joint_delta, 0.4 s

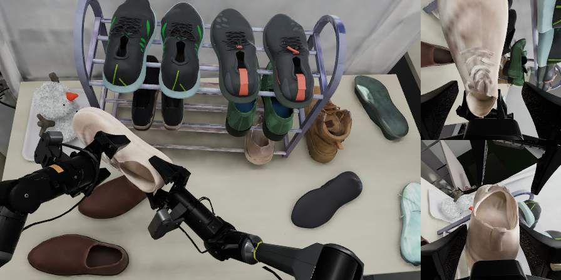R joints 56 94 -42 18 -52 -79, 286 62 275, 70 71 5, 28 -34 90, 76. L joints -11 70 -64 -37 49 -36, 301 140 339, 56 -57 -60, 36 -48 80, 100. Camera -3 6 1046, 43 -10 -90, -5 -99 9

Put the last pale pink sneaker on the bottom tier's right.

R519493590544465512459 L531475489508565498500
